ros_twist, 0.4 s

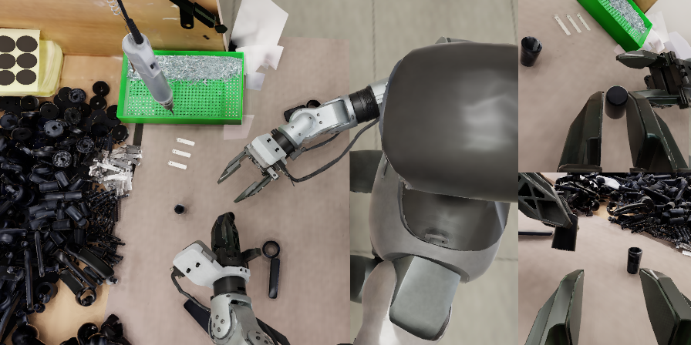R 256 41 65, 53 84 -10, 85 -53 4, 38. L 246 102 87, 40 -83 -38, -60 -56 58, 16. Camera 167 162 756, 7 -23 -97, -95 -30 0

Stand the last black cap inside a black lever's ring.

right_twist: {linear: {x: 0.050, y: 0.010, z: -0.004}, angular: {x: -0.12, y: 0.06, z: 0.02}}
right_gripper: {position: 0.039}
left_twist: {linear: {x: -0.068, y: 0.072, z: 0.001}, angular: {x: 0.36, y: -0.08, z: -0.55}}
left_gripper: {position: 0.000}
